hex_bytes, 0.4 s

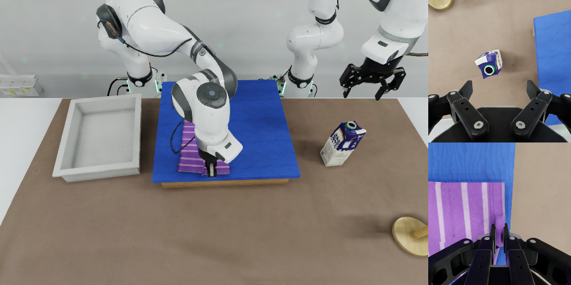R -5 754 427, 0 100 1, 7 1 -100, 12. L 437 547 558, 3 100 -2, -99 3 14, 88. Camera 882, 1 81 58, 100 -1 0

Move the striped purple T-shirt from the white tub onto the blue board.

800800800800800800A17800800800800800800000
